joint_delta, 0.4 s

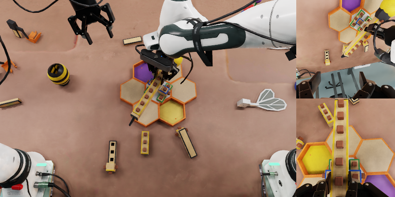R joints 26 27 24 -105 12 123 -106, 338 -14 140, -37 17 -92, 52 86 -5, 32. L joints -14 9 -13 -99 -29 84 -25, 385 186 360, -56 -31 -77, 11 -95 30, 76. Camera -89 19 1042, 36 1 -93, 0 -100 -2

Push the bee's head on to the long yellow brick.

R499500500491507511492468 L500500500500500500499501
